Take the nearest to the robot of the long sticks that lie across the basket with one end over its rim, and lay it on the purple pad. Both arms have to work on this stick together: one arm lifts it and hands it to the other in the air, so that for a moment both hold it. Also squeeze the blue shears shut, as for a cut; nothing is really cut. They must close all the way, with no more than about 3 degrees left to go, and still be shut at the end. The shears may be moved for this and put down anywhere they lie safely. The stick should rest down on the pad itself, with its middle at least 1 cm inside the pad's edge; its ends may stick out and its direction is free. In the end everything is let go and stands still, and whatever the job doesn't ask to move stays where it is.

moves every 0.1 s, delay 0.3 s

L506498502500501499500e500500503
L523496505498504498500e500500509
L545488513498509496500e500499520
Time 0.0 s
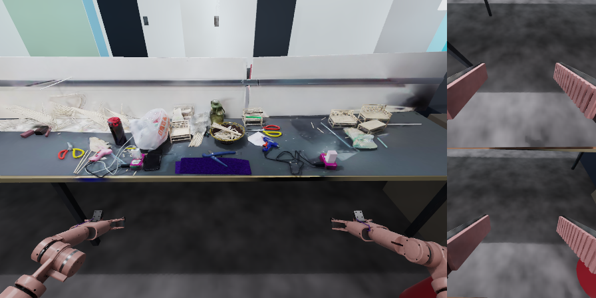C536 R617683382501567574600498501082e618629254 L389684383500567574600499502082e385628257 E500536

L567478517498514494500e500498530
L585470515497518493500e501496538
L600461508497524494500e502492545
L607456494496529496500e502488550
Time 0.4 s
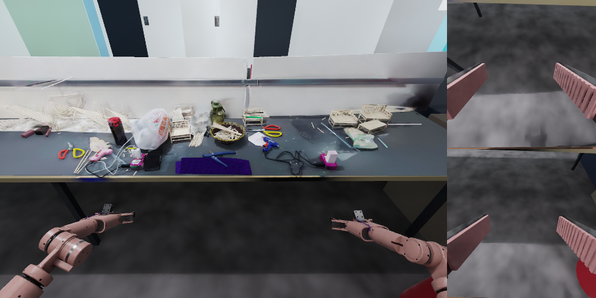C536 R617683382501567574600498501082e618629254 L407678388513568573599492490082e385627265 E500536

L607453477496533499500e503483552
L599454459497537503500e504478553
L584459443497539507500e505474552
L564467432498540511500e506470550
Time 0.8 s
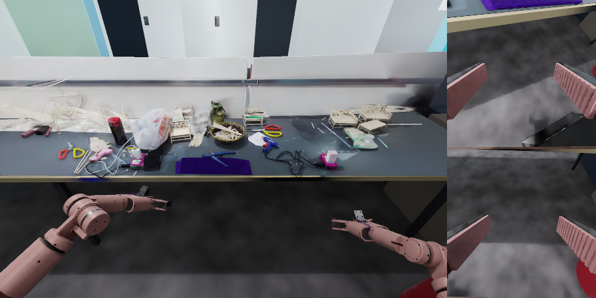C536 R617683382501567574600498501082e618629254 L452659386545570556586485451082e387622284 E500536

L542475427499540514500e506467545
L519484428500537517500e506466540
L500490435501534518500e505467534
L487495446501530517500e505470527
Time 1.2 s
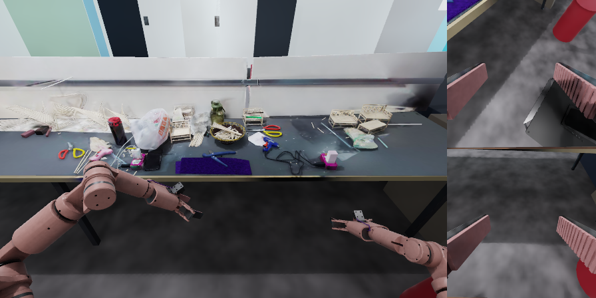C536 R617683382501567574600498501082e618629254 L481644358557579522544492411082e389610304 E500536

L481498459501524515500e504475520
L481500472501517512500e503481514
L487501484500510507500e501489508
L494502493500503503500e500497502
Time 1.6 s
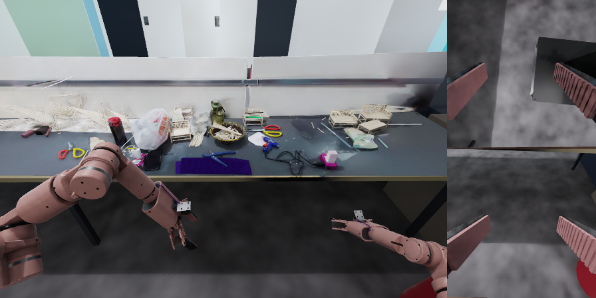C536 R617683382501567574600498501082e618629254 L478641334541591501502500400082e390598316 E500536

L497503497
L498503498
L498503498
L498503498
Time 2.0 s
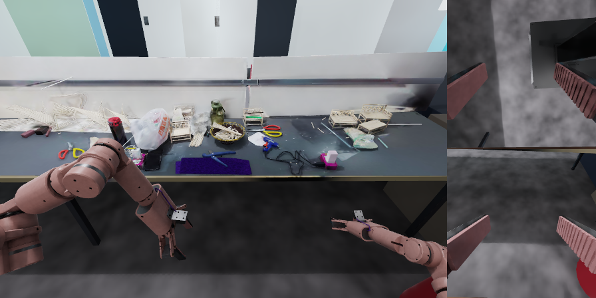C536 R617683382501567574600498501082e618629254 L475640330536593499493502400082e391594319 E500536

L499502499
hold
hold
hold
R493498502500499501500e500500502
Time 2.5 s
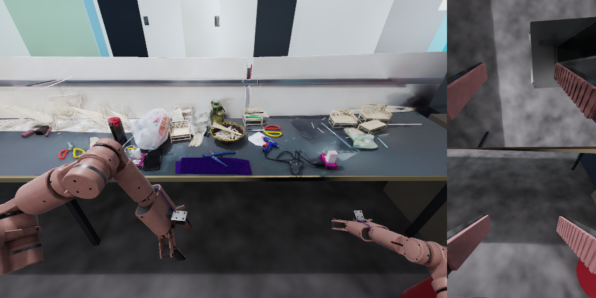C536 R617683382501567574600498501082e618629255 L475641330535594499493501400082e391594319 E500536

R471489508500494503500e500500509
R443477514500488506500e501498518
R419464514501482508500e501497527
R400453508500477508500e501495533
R389445495499472507500e501491540
R386439478500467505500e502488543
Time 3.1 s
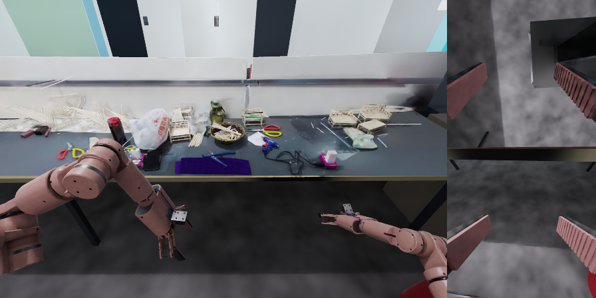C536 R595674386483566573598506517082e618627262 L475641330535594499493501400082e391594319 E500536

R393441457500464502500e503484545
R408447438499462498500e503480546
R430456424499462493500e502476546
R455467417500462488500e503473544
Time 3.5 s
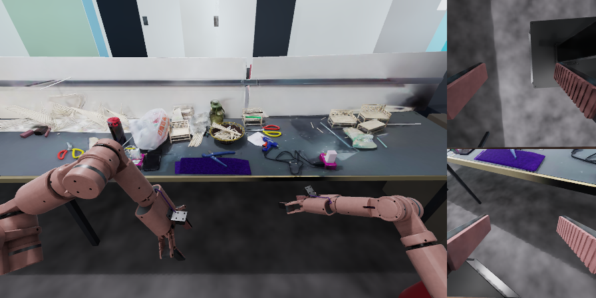C536 R546650376447565554579515560082e619622279 L475641330535594499493501400082e391594319 E500536

R480480416501464485500e503471541
R502490423502467483500e504471535
R520497435502471481500e503471531
R531500449502475482500e503473526
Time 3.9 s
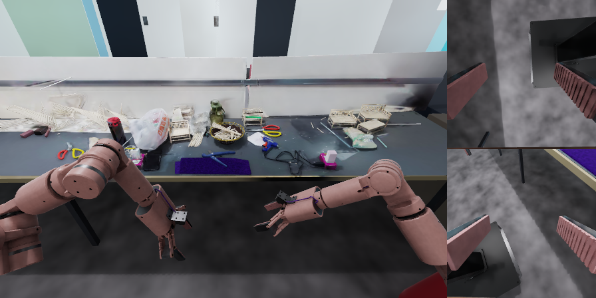C536 R525636340437576518535507593082e620612297 L475641330535594499493501400082e391594319 E500536

R533501463502481485500e504477519
R528502476502487488500e503483513
R517501488502492493500e501490508
R506500496501497498500e500496503
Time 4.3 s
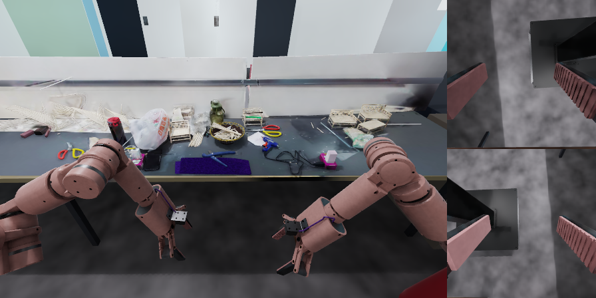C536 R536636316456590499499501600082e621602308 L475641330535594499493501400082e391594319 E500536

hold
hold
hold
hold
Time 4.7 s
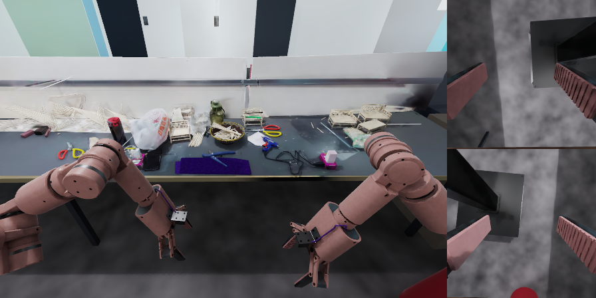C536 R540637313462592497492500600082e622598311 L475641330535594499493501400082e391594320 E500536

B505501499
B510502498
B515504498
B518505497
B518505497
B518505497
B518505496
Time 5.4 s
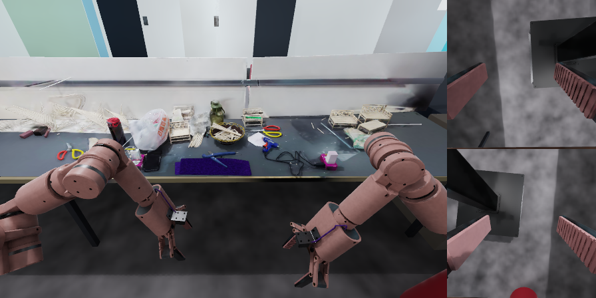C536 R540637313462592497492500600082e622598310 L475641330535594499493501400082e391594319 E500536

B518505496
B519505496
B519505497
B519505497
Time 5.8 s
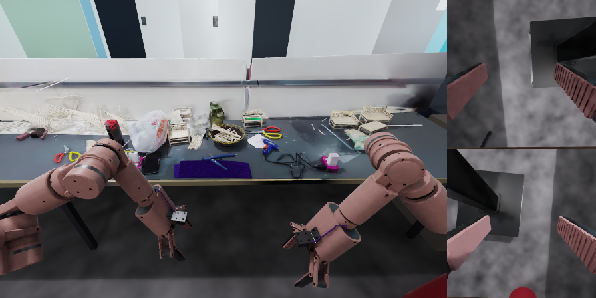C536 R540637313462592497492500600082e622598310 L475641330535594499493501400082e391594319 E500536

B518505497
B518505496
B518505496
B518505496
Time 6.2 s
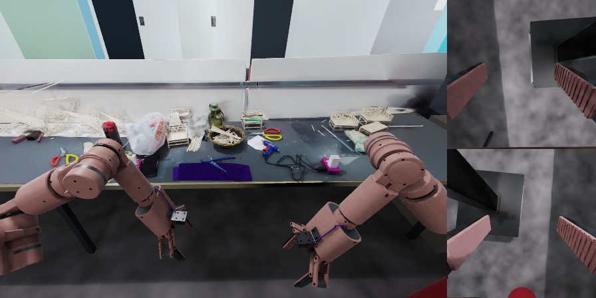C536 R540637313462592497492500600082e622598310 L475641330535594499493501400082e391594319 E500536

B518505496
B518505497
B518505497
B519505497
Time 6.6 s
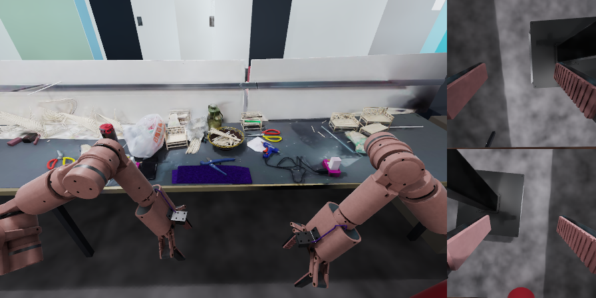C536 R540637313462592497492500600082e622598310 L475641330535594499493501400082e391594319 E500536

B519505496
B519505496
B519505496
B518506497
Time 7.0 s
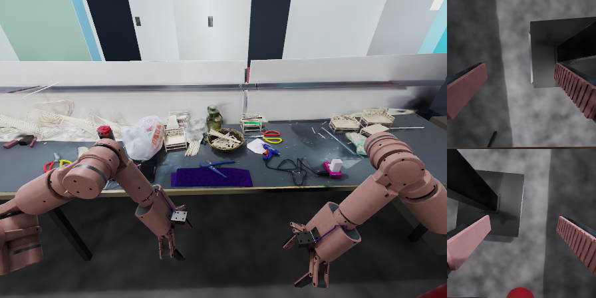C536 R540637313462592497492500600082e622598310 L475641330535594499493501400082e391594319 E500536

B518506497
B518506497
B518505496
B518505496
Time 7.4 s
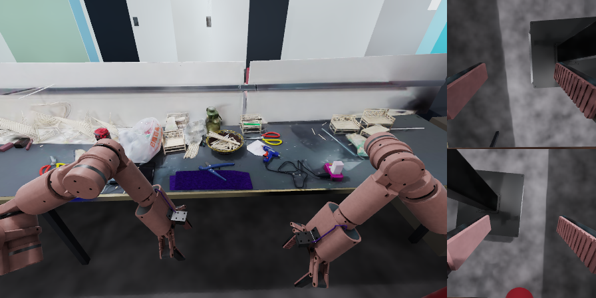C536 R540637313462592497492500600082e622598310 L475641330535594499493501400082e391594319 E500536

B518505496
B519505496
B519505497
B519505497
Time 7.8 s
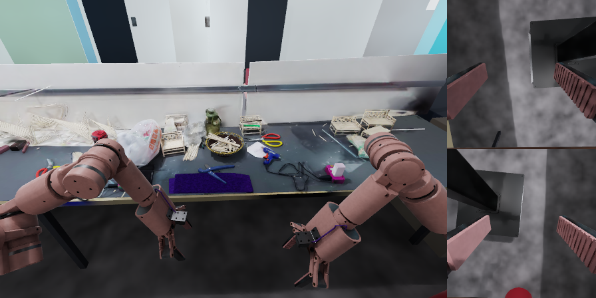C536 R540637313462592497492500600082e622598310 L475641330535594499493501400082e391594319 E500536

B518505496
B518505496
B518505496
B518505497
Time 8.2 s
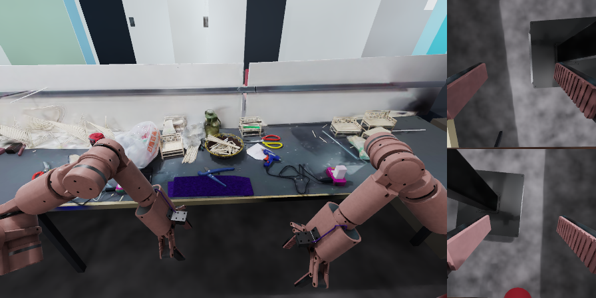C536 R540637313462592497492500600082e622598310 L475641330535594499493501400082e391594319 E500536

B519505497
B519505497
B519505496
B518505496
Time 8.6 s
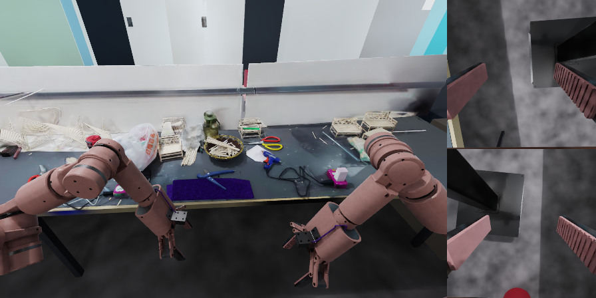C536 R540637313462592497492500600082e622598310 L475641330535594499493501400082e391594319 E500536

B518505496
B518505496
B518505497
B518506497
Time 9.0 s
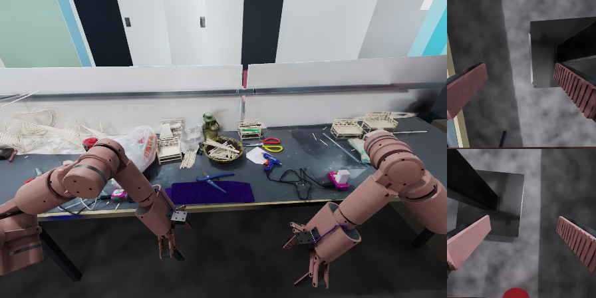C536 R540637313462592497492500600082e622598310 L475641330535594499493501400082e391594319 E500536

B518506497
B518506496
B519505496
B519505496
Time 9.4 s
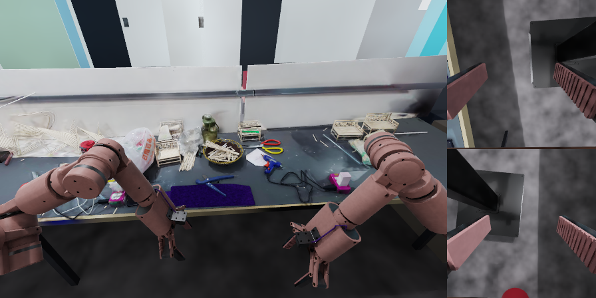C536 R540637313462592497492500600082e622598310 L475641330535594499493501400082e391594319 E500536

B519505497
B518505497
B518505496
B518505496
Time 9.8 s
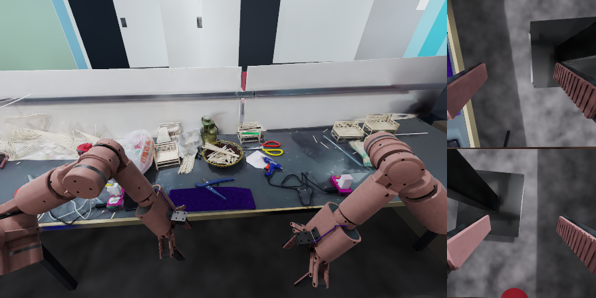C536 R540637313462592497492500600082e622598310 L475641330535594499493501400082e391594319 E500536

B518505496
B518505497
B518505497
B518505497
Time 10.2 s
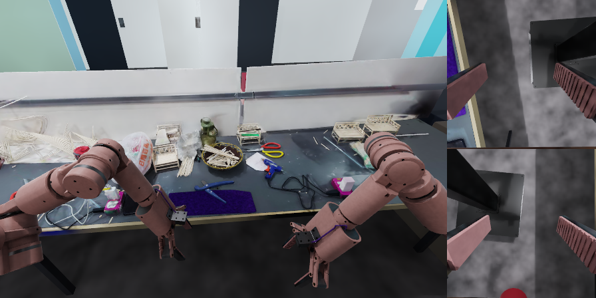C536 R540637313462592497492500600082e622598310 L475641330535594499493501400082e391594319 E500536

B519505496
B519505496
B519505497
B518505496
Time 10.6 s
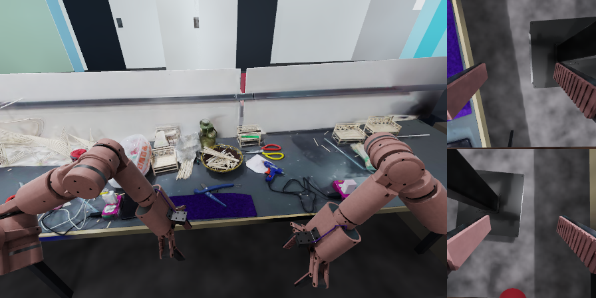C536 R540637313462592497492500600082e622598310 L475641330535594499493501400082e391594319 E500536

B518505496
B518505496
B518505497
B518506497
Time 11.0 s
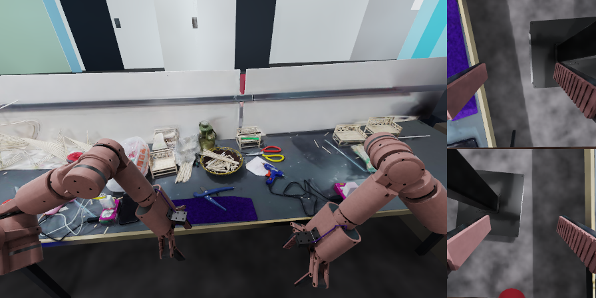C536 R540637313462592497492500600082e622598310 L475641330535594499493501400082e391594319 E500536

B518506497
B518506496
B519505496
B519505496
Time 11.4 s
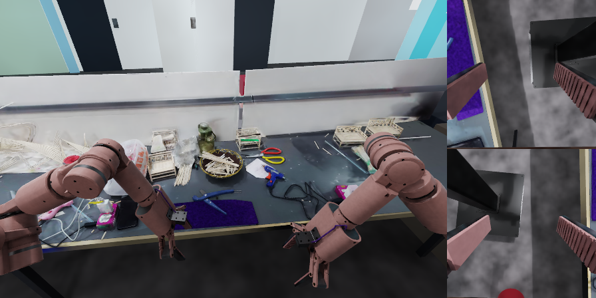C536 R540637313462592497492500600082e622598310 L475641330535594499493501400082e391594319 E500536

B519505496
B518505497
B518505497
B518505497
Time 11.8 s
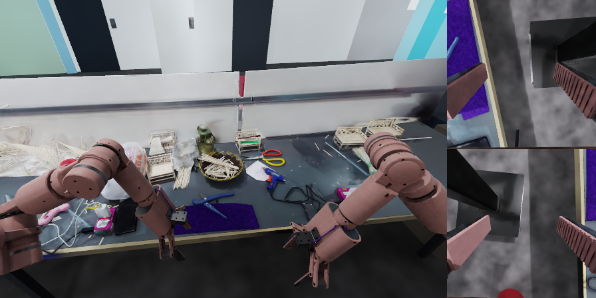C536 R540637313462592497492500600082e622598310 L475641330535594499493501400082e391594319 E500536

B518505496
B518505496
B518505496
B518505496
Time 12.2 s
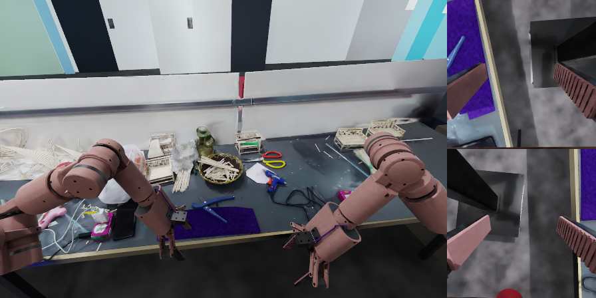C536 R540637313462592497492500600082e622598310 L475641330535594499493501400082e391594319 E500536

B519505497
B519505497
B519505497
B518505496
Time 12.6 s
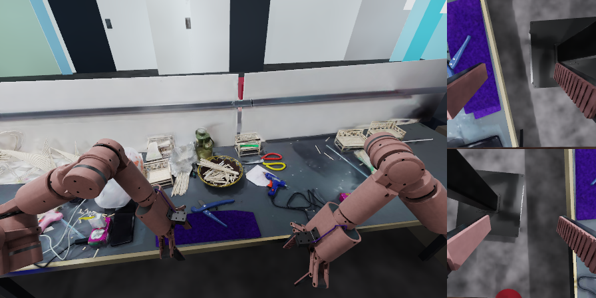C536 R540637313462592497492500600082e622598310 L475641330535594499493501400082e391594319 E500536

B518506496
B518506496
B518505496
B518505497
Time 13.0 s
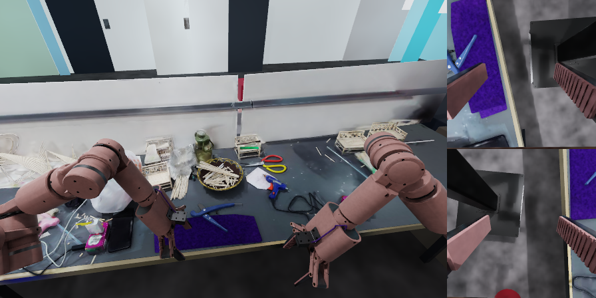C536 R540637313462592497492500600082e622598310 L475641330535594499493501400082e391594319 E500536

B518505497
B518505497
B519505496
B519505496
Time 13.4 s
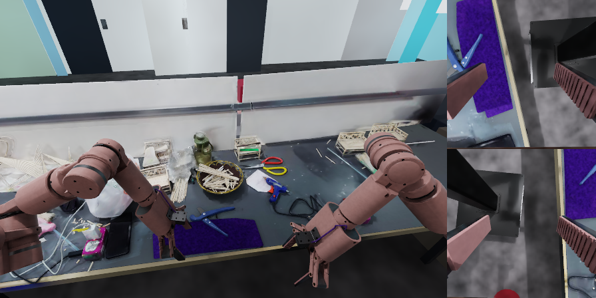C536 R540637313462592497492500600082e622598310 L475641330535594499493501400082e391594319 E500536

B519505496
B518505497
B518505497
B518505497
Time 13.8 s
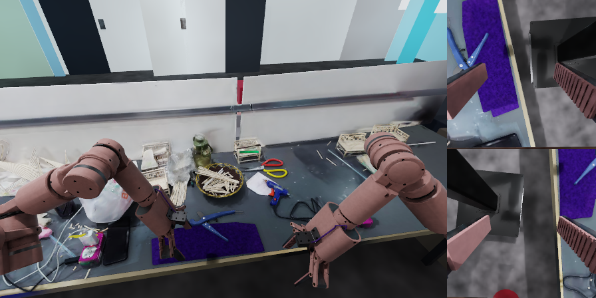C536 R540637313462592497492500600082e622598310 L475641330535594499493501400082e391594319 E500536

B518506496
B518506496
B518506496
B518505496
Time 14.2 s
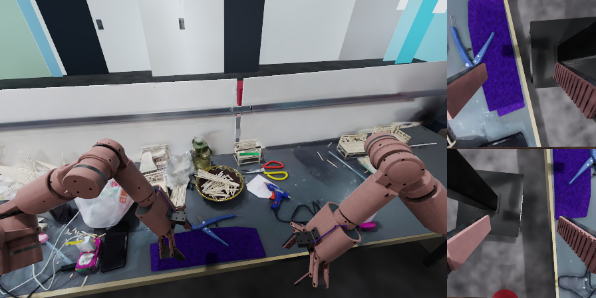C536 R540637313462592497492500600082e622598310 L475641330535594499493501400082e391594319 E500536

B518505497
B519505497
B519505497
B519505496
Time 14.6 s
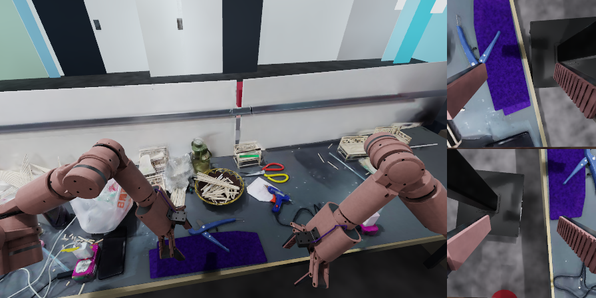C536 R540637313462592497492500600082e622598310 L475641330535594499493501400082e391594319 E500536

B518505496
B518505496
B518505497
B518505497
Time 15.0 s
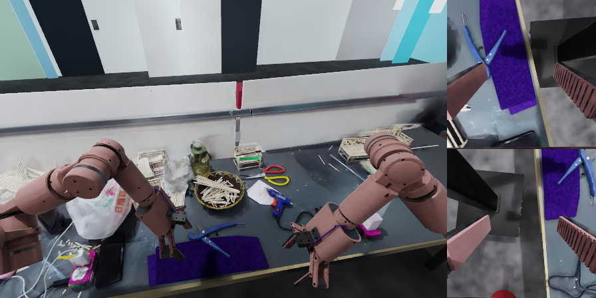C536 R540637313462592497492500600082e622598310 L475641330535594499493501400082e391594319 E500536

B518505496
B518505496
B518505496
B518505496
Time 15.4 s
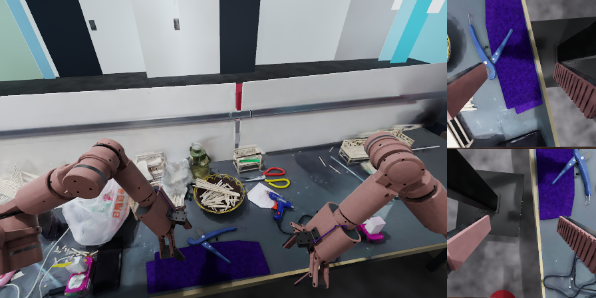C536 R540637313462592497492500600082e622598310 L475641330535594499493501400082e391594319 E500536

B518506497
B518506497
B519506497
B519505497
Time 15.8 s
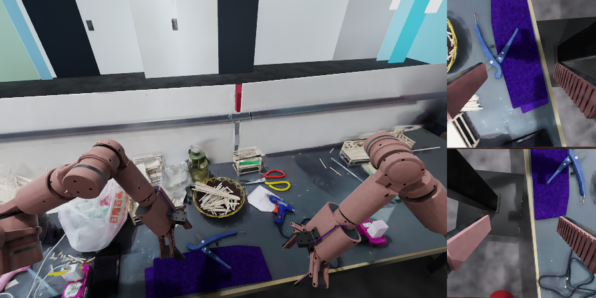C536 R540637313462592497492500600082e622598310 L475641330535594499493501400082e391594319 E500536

B519505496
B518505496
B518505496
B518505496
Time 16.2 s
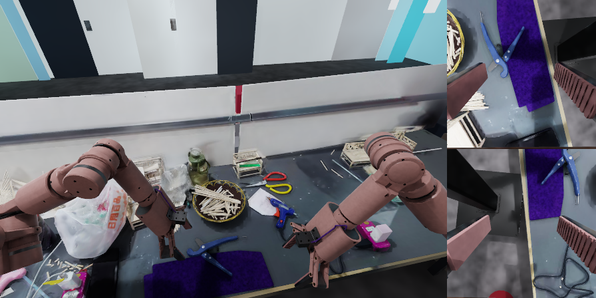C536 R540637313462592497492500600082e622598310 L475641330535594499493501400082e391594319 E500536

B518505497
B518505497
B518505497
B518505496
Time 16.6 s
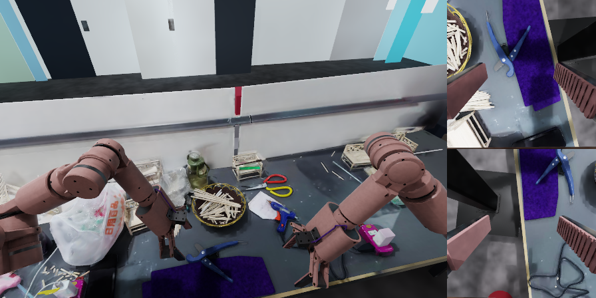C536 R540637313462592497492500600082e622598310 L475641330535594499493501400082e391594319 E500536

B518505496
B518505496
B518505496
B518506497
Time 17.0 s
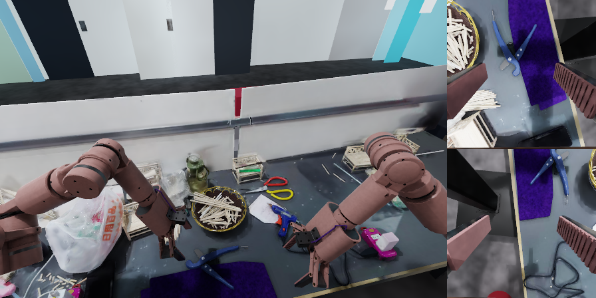C536 R540637313462592497492500600082e622598310 L475641330535594499493501400082e391594319 E500536

B519506497
B519506497
B519505497
B518505496
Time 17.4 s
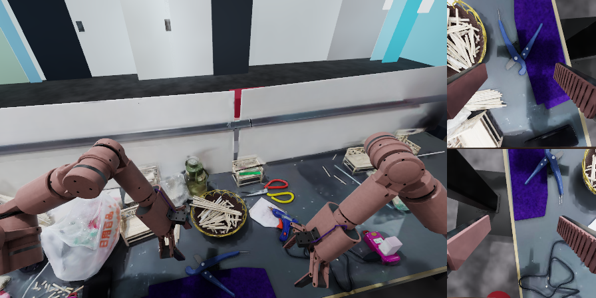C536 R540637313462592497492500600082e622598310 L475641330535594499493501400082e391594319 E500536

B518505496
B513504497
B508503498
hold
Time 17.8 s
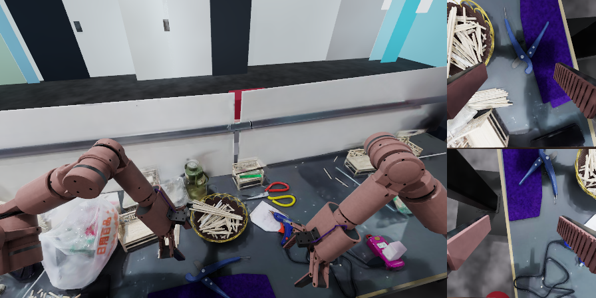C536 R540637313462592497492500600082e622598310 L475641330535594499493501400082e391594319 E500536

hold
hold
hold
L502505499499500501500e504501500
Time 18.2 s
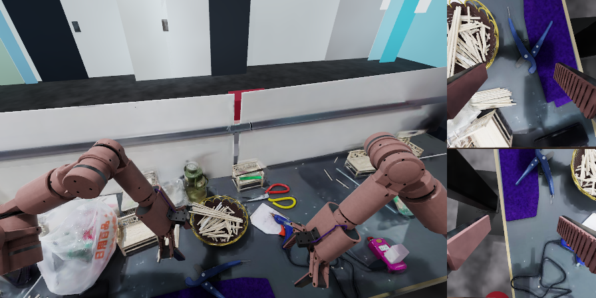C536 R540637313462592497492500600082e622598310 L475641330535594499493501400082e392595319 E500536

L509518497498499504500e513504498
L517533493497498507500e526507496
L521545488497498509500e534510493
L522550486499499511500e539510490
L521548485501500511500e541508489
L518540487503500510500e537505488
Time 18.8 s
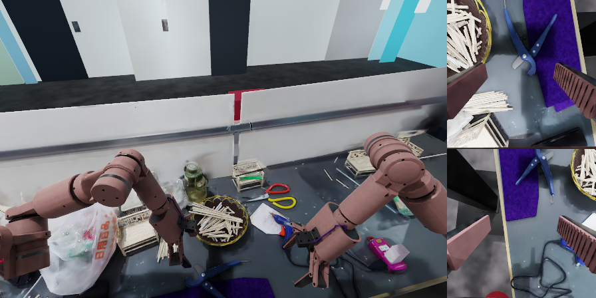C536 R540637313462592497492500600082e622598310 L480654328526597496496497400082e401597317 E500536

L513530490503501508500e530503490
L508518494502501505500e519501493
L503507498e508501497
hold
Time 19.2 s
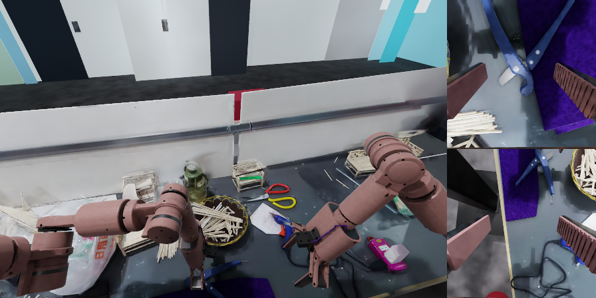C536 R540637313462592497492500600082e622598310 L487672323511599500497500400082e414599314 E500536

hold
hold
hold
L501506500
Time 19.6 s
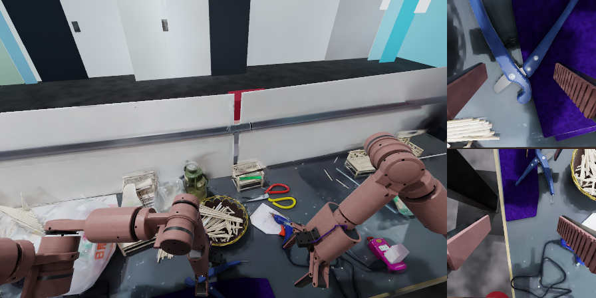C536 R540637313462592497492500600082e622598310 L488673322509600500496501400082e418600311 E500536

L502512501
L503514501e507513485
L502512500e507516482
L501510497
L500507499
L500506500e505511486
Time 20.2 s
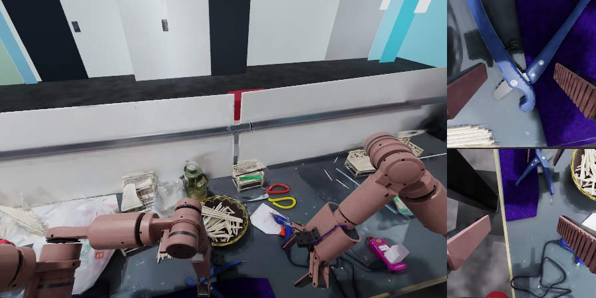C536 R540637313462592497492500600082e622598310 L489678323509600501497501400082e419603308 E500536

L500501500500499500487e507512483
L501496497499498500487
L501494500500496500478
L501495502500493500485e506506490
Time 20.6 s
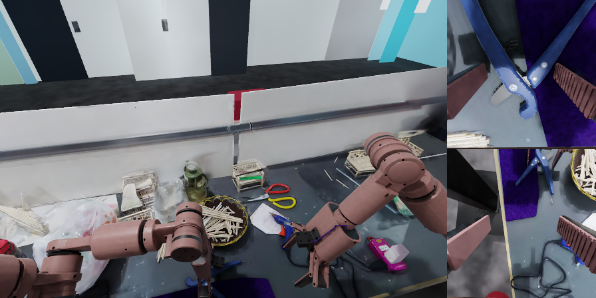C536 R540637313462592497492500600082e622598310 L489681323509600501498501400079e421607304 E500536

L501496502500493500479e507507487
L501497499500493499486
L500498500500495500475
L500499500500497500482
